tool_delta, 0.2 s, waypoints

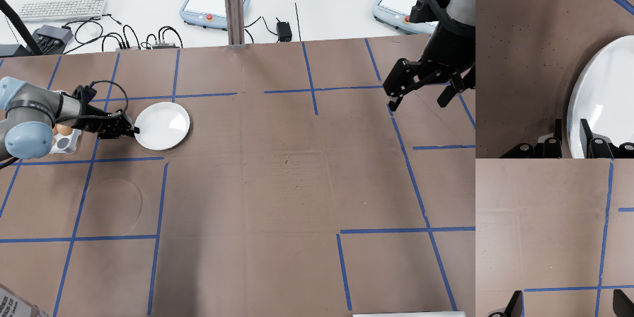R 325 412 291, 6 99 -16, 100 -5 2, 88. L -371 669 408, 54 83 16, 80 -56 23, 20. Camera 694, -5 91 42, 100 5 0

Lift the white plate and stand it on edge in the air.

R494490495 L500506492499500500480
